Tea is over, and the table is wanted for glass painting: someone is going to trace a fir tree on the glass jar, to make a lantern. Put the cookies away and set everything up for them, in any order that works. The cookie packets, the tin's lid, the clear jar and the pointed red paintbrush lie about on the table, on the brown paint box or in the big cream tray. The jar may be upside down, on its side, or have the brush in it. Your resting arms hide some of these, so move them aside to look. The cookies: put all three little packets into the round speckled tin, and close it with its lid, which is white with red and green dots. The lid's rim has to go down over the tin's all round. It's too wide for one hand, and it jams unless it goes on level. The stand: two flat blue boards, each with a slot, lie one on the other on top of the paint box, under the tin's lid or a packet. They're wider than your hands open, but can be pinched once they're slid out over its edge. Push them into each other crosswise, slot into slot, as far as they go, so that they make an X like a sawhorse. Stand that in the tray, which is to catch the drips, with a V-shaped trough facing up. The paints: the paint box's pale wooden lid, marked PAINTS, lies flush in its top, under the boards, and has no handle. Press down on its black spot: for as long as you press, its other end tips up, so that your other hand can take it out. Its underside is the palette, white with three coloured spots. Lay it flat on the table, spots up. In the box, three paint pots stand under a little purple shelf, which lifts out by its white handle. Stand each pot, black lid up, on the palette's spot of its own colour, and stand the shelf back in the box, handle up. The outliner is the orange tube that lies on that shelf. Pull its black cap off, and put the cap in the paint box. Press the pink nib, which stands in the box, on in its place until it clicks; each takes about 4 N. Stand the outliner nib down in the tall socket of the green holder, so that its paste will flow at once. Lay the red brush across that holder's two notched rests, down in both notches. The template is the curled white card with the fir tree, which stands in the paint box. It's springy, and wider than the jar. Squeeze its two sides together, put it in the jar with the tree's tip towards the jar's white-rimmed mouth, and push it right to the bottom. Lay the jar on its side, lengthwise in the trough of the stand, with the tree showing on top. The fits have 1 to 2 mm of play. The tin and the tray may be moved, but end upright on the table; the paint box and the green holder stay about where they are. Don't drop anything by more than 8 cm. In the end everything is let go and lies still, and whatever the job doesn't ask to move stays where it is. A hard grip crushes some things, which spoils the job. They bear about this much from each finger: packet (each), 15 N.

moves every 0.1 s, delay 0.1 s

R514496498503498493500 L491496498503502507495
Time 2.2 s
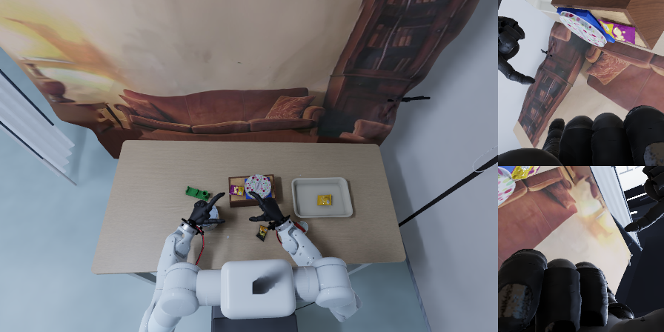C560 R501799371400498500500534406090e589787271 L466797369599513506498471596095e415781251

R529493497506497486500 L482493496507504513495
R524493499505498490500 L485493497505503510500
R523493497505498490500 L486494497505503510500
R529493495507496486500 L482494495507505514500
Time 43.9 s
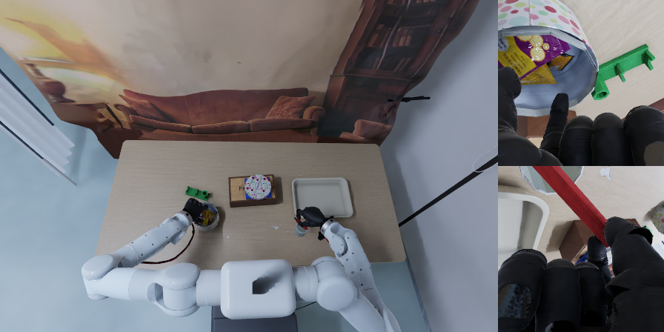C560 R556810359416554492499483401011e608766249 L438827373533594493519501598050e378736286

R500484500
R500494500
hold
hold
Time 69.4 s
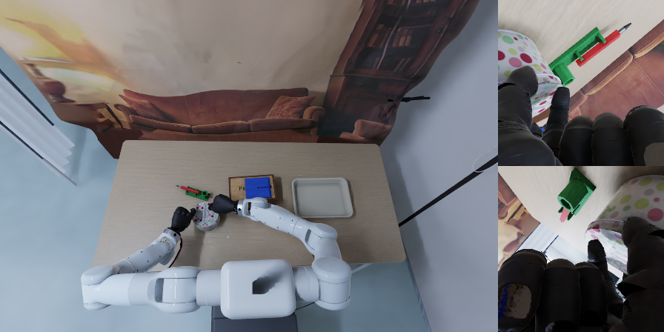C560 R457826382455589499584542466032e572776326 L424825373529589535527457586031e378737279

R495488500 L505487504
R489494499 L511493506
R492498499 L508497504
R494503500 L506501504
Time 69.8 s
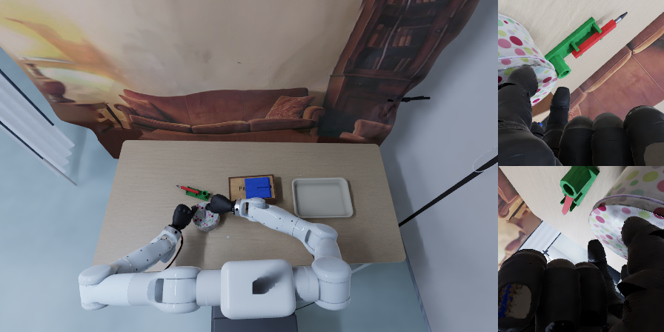C560 R453822380454589499584543466032e571776326 L427821374529589535528457586031e377736279

R494505501 L506503504
R495505500 L505503504
R501508502 L500505503
R503511503 L497507502
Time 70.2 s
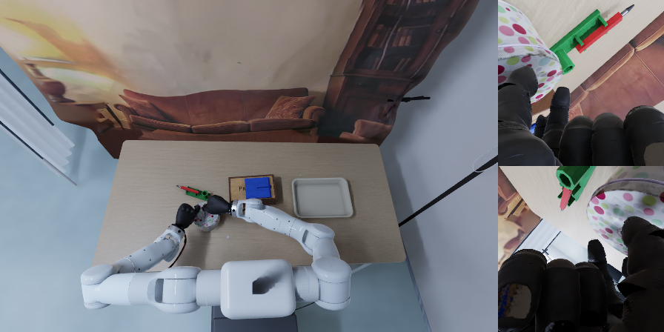C560 R451822380454589499584543466032e569776326 L430822375530589535528457586031e378738280

R503512502 L496508501
R503511500 L496509498
R504512498 L496510496
R505513496 L496512494
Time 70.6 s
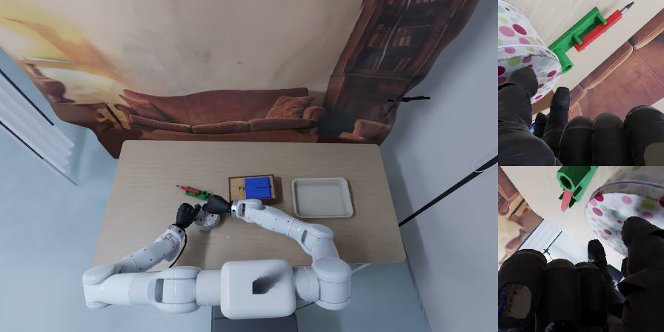C560 R450823381453588501583544466032e568776326 L430822376530588537528455585031e378739280

R505515495 L497513492
R505514495 L497513492497500501500
R505514495 L497512493496500501500
R505514495 L497512493496499500500
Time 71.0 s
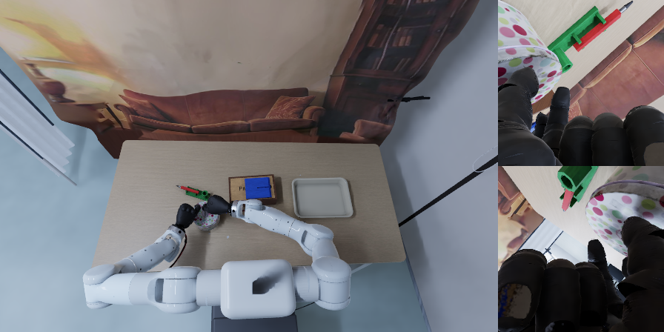C560 R450823381453588501582545465032e568777325 L430823376529588538528454584031e378740280

R505514495 L497512493496499500500
R505514495 L497512493497499501500
R505514495 L497512493497500501500
R505514495 L497512493496500501500
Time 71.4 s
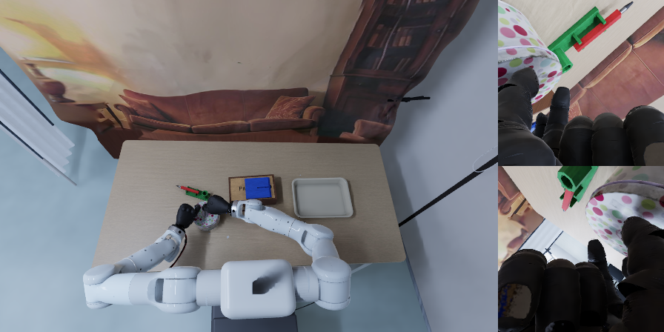C560 R450823381453588501582545465032e568777325 L430823376530587538528454584031e378740280

R505514495 L497512493496499501500
R505514495 L497512493496499501500
R505514495 L497511494496499501500
R505514495 L497511494496499501500
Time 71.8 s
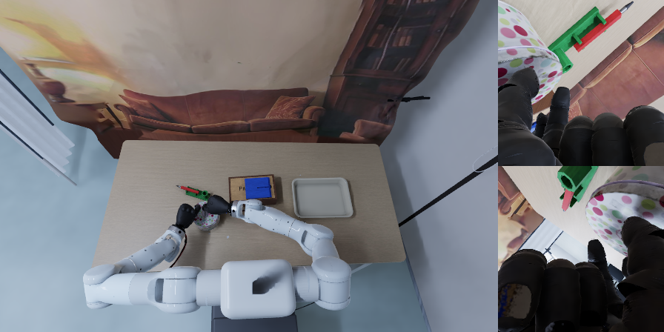C560 R450823381453588501582545465032e568777325 L430823376529588538528454584031e378740280

R506516495 L498509495496500501500
R506517494 L498507496497500500500
R507518494 L499506497497499500500
R507519493499500497500 L500504497
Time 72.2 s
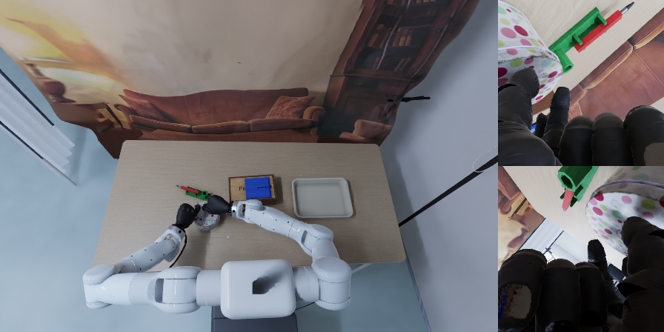C560 R450823381452588501582545465032e568777325 L430823376530588537527455585031e378739280

R507521493499500497500 L500504497
R508522493498500496500 L500504497
R507518494498500497500 L499504498
R507517495498500497500 L498504498
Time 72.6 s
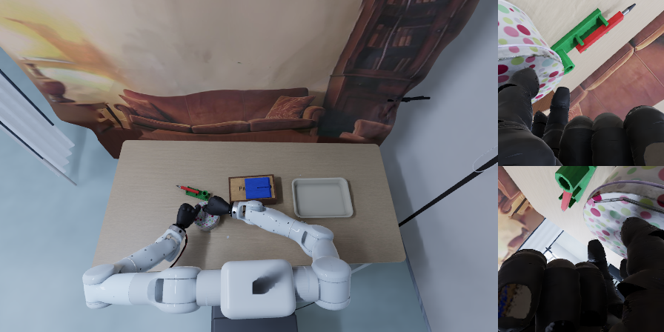C560 R450824380452587502582546466032e568777325 L431823376529589536527456586031e378739280

R507517495498500496500 L498504498
R507517495498500496500 L499503498
R507517495498500496500 L499503498
R507517495498500496500 L498503498
R507517495498500496500 L498503498
R507517495498500496500 L498503498
R507502495498500496500 L499488498
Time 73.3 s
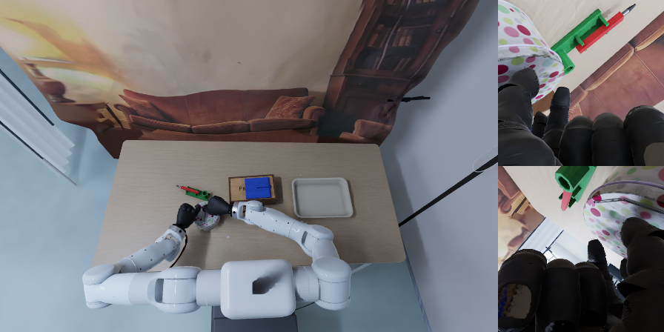C560 R450824380451587502582546466032e569777325 L431823376529589536527456586031e378738280

R508486495498500496500 L499473499
R517477500496501500500 L501473505498500495500
R523472506495503505500 L504481509497499489500
R533486508493504506500 L503491509496498488500
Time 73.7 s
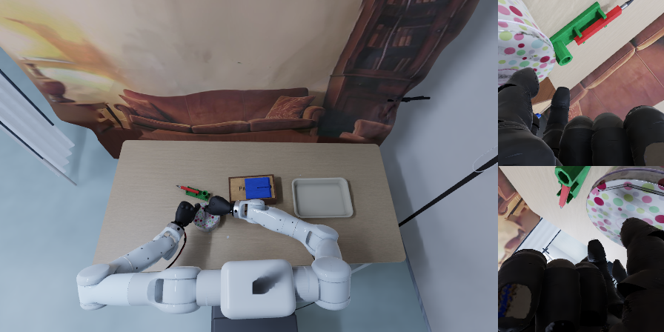C560 R456817379451587496582544463032e575776324 L432816375537588531523459588031e377734279

R537495505491504506500 L502496510496498489500
R540500506490504506500 L502498510496499489500
R540499506490504506500 L502498510496499489500
R540500507490505506500 L501499510496498490500
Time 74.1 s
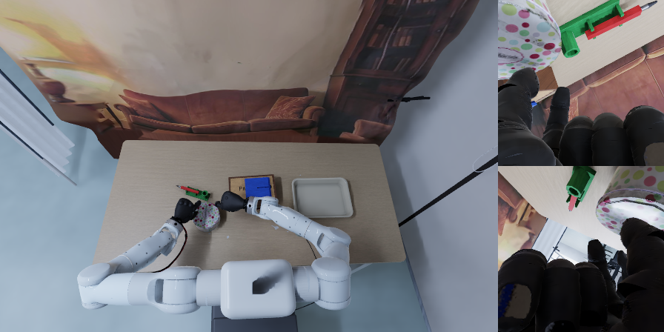C560 R470814380443581486576546453032e586775320 L434815378551582525515463592031e377735280

R539499506491505506500 L502499509496497490500
R525501504495503503500 L500498507498498494500
R526501505494503503500 L499498507498498493500
R532499505490504506500 L500499507496497490500
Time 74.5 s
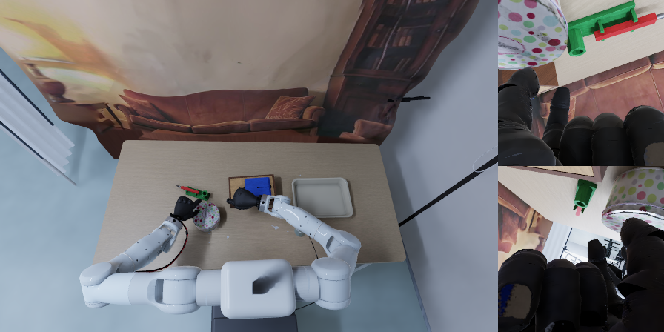C560 R480813381436574480570546445032e594774316 L435816380561576522508467594031e378737281

R540501508490506506500 L500499508496497490500
R539501507489505505500 L500499508495497489500
R540501507488505505500 L499499507494497489500
R537501509490505505500 L499499506495497490500
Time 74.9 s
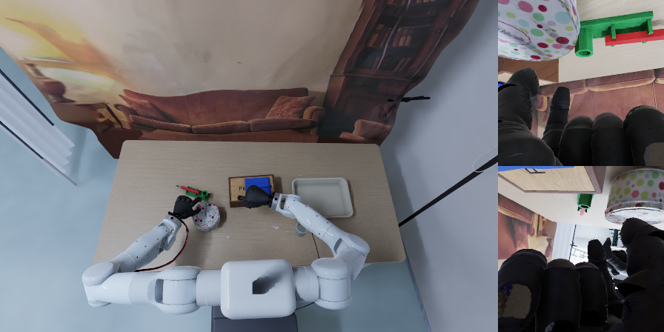C560 R496811384427562472561542433032e601771312 L436816381574565518498476597031e379740281

R537502508489505505500 L498499506495496490500
R538500509488506506500 L498499505494495489500
R534501509490506504500e509498490 L498500504495496491500
R533501508489505504500 L498500503494496490500
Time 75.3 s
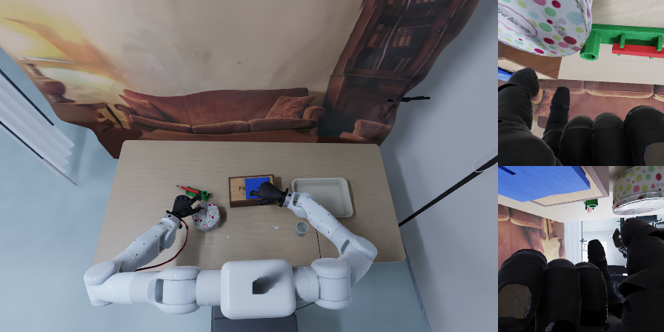C560 R508810387421552468554536424032e605769310 L437816382581556517491483598031e379741282

R536500509487506506500 L497500503492494488500
R531502509491506503500 L497499503495495492500
R530502508489506504500 L498499502494495491500
R534499508485507506500 L499498502492494487500
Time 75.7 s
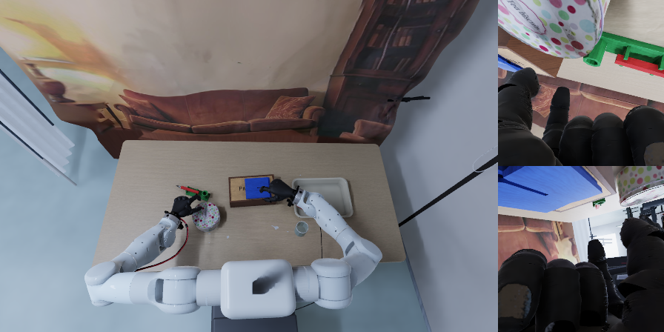C560 R518808389414539466546527415032e608768307 L436816383588543518482496598031e379742282

R527502508491505502500 L499499502495496492500
R524502507491505503500 L498498501494495492500
R529499508486507506500 L499497501491493488500
R534500511484509506500 L501495500491492487500
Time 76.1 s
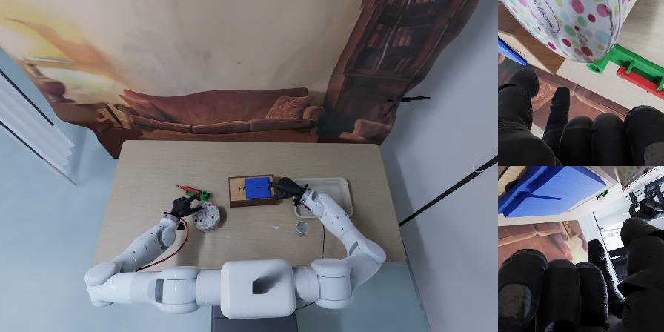C560 R528807393409526468537514408032e610766306 L437816383593530522474511596031e379742282

R531499510484509506500 L501494500490491487500
R528500509484509505500 L503493500489492487500
R526500509485510505500 L505492501489492488500
R522500508485510505500 L507490502489491488500
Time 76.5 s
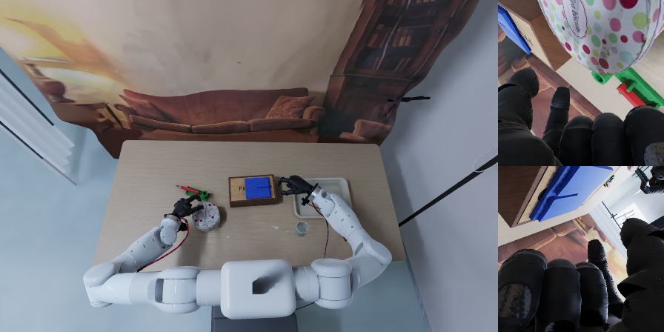C560 R540805398403508478522493403032e614762304 L439813382594513531466534588031e379741281

R519500506484509505500 L510489503489491488500e500500496
R517499505484510505500 L513488504489492489500e500502497
R516499505485510505500 L516486505488492489500
R512500503485510505500 L520484507488492489500
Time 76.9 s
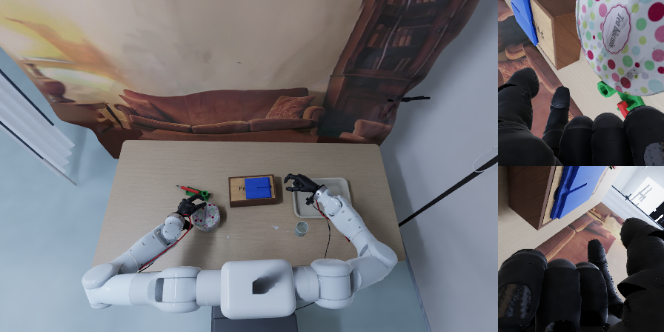C560 R545804401401497490510474404032e617760302 L444810383591505541463553576031e379741281

R511500503485511505500 L523483509488492489500
R508499501485510504500 L527482512487492489500
R508499501485510504500 L529481514487493490500
R506499501486510504500 L530481516488493491500
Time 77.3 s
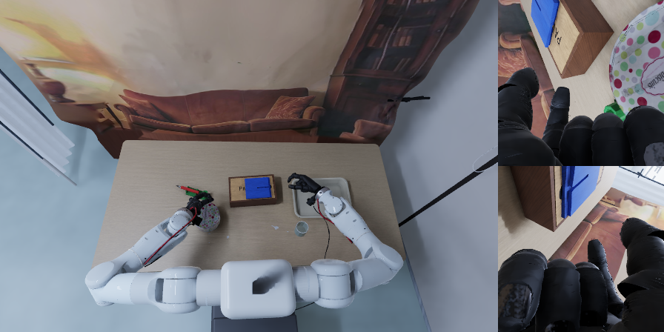C560 R548803403401489508498454411032e620757299 L455805387586499551466573559031e381746284

R505500500487510504500 L530482517489493492500
R503500500492507503500 L522486513493496495500
R503501499492506502500 L522487514493496496500
R504501500489508502500 L525490517489494495500
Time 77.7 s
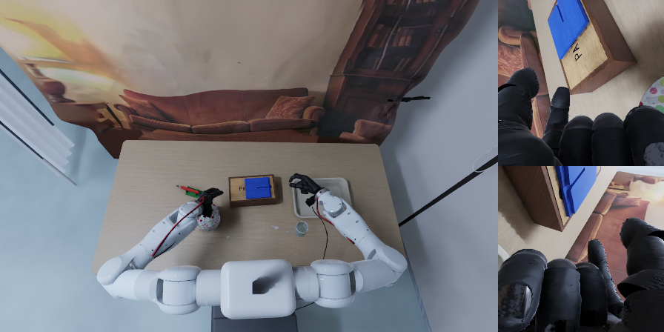C560 R549803403403486522491440420032e621755297 L465800391582500558469584544031e386755290

R503500500490507502500 L526488516491495494500
R502500499491507502500 L524490518492495496500
R502501499490508502500 L526493520490494496500
R502500499491507503500 L528492520490494496500
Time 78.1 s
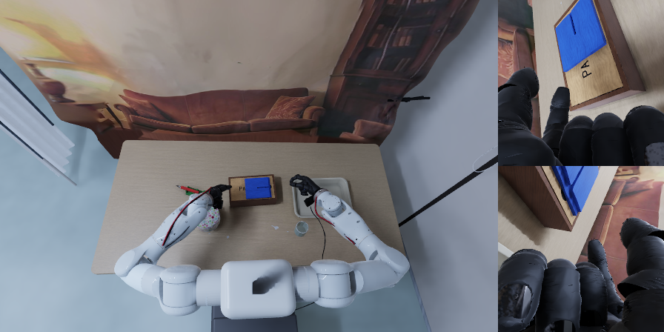C560 R550803403407487535484429432032e622754296 L477798398577503564473592528031e396764300

R502500500491507503500 L527494521491494496500
R502501500490507502500 L528496522491494496500e527500536
R501500500490507502500 L528499522490493497500e526493538
R501500500494504501500 L515499515495496500500
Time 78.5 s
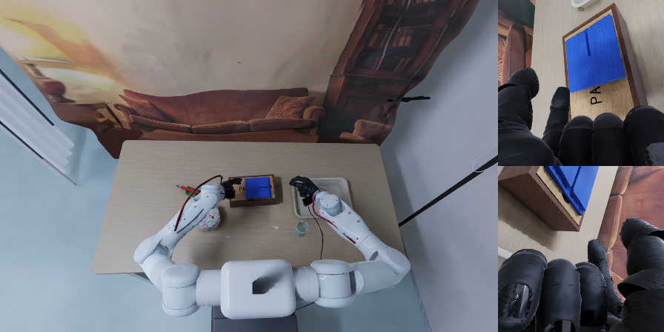C560 R550803403412489546481419445032e622754296 L489797405571508570477597512031e408769312

R501499500495504501500 L516502515495496499500
R502500501492507502500 L521507520492493499500
R500500501490507503500 L528506523491493498500e531490531
R500500500494504502500 L516503516494496498500e514485522
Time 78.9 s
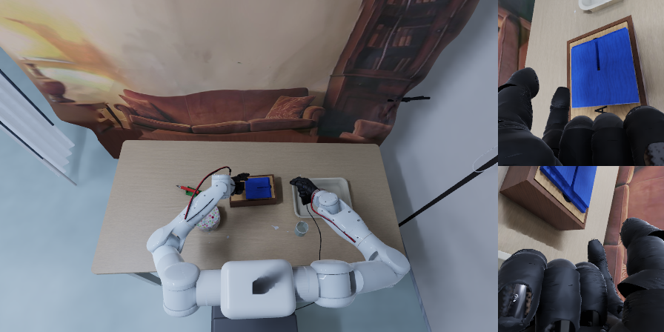C560 R550804403417493555479413456032e622754296 L499799412566513574480598500031e418768322

R501498501495504501500 L513506517496495500500
R502499501492506502500 L519512521494493499500
R500499502491506503500 L525514521492492498500
R501498502494504501500 L513509516495494499500
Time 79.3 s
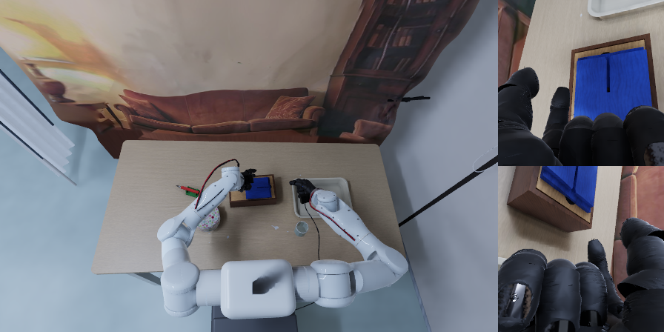C560 R550804404421496561479408467032e621756297 L506802419560518578483598490031e428764330

R501498502495504501500 L510508513496495500500e516489512
R501499502495504501500 L509510514496495500500e516489512
R501499502496503501500 L510508513498496500500
R502498502496503501500 L507507511498496500500
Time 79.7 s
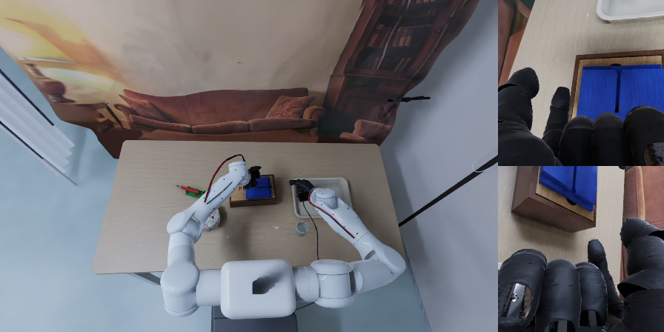C560 R549804404424500566478406475032e620757298 L511806424555522581485598484031e436762334

R502499501497503501500 L506506509498497500500
R501498502498502501500 L505504508498498499500
L503504506498498500500
R502500501498501500500 L502503506499498500500
